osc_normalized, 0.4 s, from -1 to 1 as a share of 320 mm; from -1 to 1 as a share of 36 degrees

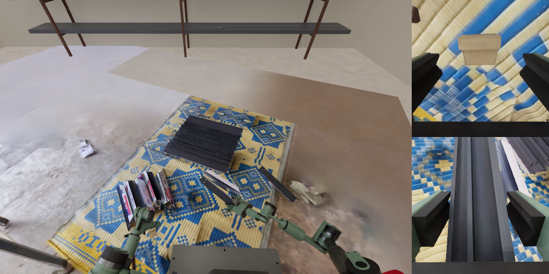R 521 -57 195, 60 46 -65, 72 -67 19, 55. L 344 487 65, 0 -1 -100, 41 -91 1, 75. Camera -43 76 1418, 70 3 -72, 4 -100 -1

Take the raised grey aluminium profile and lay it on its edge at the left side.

[-0.001, 0.003, 0.001, 0.002, 0.001, 0.004, 0.58, 0.009, -0.010, 0.002, -0.007, -0.008, 0.015, -1.00]
